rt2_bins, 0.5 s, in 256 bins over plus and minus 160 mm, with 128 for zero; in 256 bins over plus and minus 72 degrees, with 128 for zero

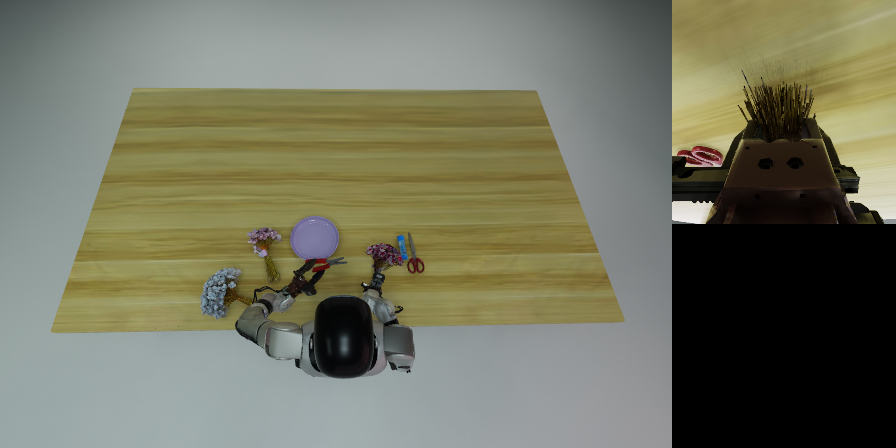R 206 -129 42, 46 -19 -87, 38 93 0, 26. L 260 74 126, 68 -72 13, 32 45 83, 54. Camera -35 16 1167, 40 0 -92, 0 -100 0

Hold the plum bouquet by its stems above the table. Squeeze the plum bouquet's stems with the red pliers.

0 128 128 113 129 128 129 255 125 112 111 98 177 120 91
